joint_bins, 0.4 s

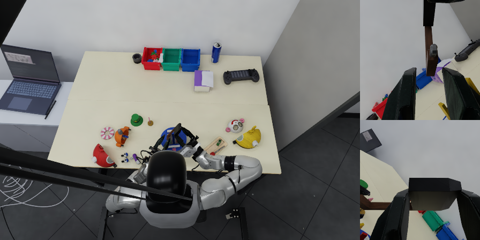R joints -61 -70 88 -37 15 -5 -50, 271 -19 221, 68 70 24, 39 -62 68, 41. L joints -3 33 -35 -11 19 -24 25, 271 43 149, 77 -52 36, -26 -78 -57, 24. Camera -110 -47 1058, 47 3 -88, 2 -100 -2

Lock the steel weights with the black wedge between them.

128 128 128 128 128 128 128 0 119 122 128 129 126 137 123 72
